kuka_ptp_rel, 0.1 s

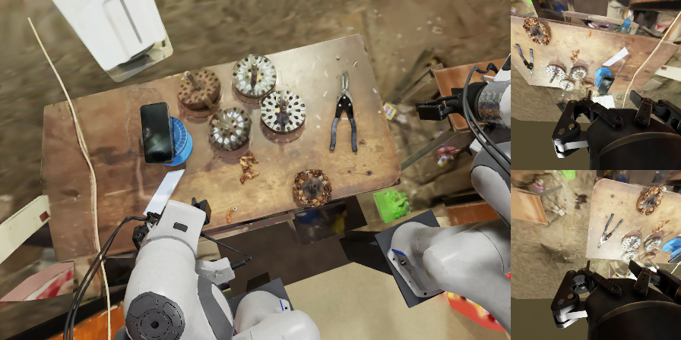R joints -3 -61 -8 -161 -3 125 -7, 343 -309 380, 42 2 -91, 2 100 3, 88. L joints 2 -64 8 -162 2 126 7, 343 308 391, 46 -3 -89, 4 100 -2, 86. Camera 241 167 1133, 15 -6 -99, -39 -92 0

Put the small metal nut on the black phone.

R: PTP_REL {A1 0.44, A2 2.84, A3 0.06, A4 0.61, A5 2.50, A6 -1.61, A7 2.86}
R: GRIP(79.2)
L: PTP_REL {A1 -1.66, A2 1.98, A3 0.95, A4 -1.35, A5 0.57, A6 0.86, A7 3.25}
L: GRIP(69.7)
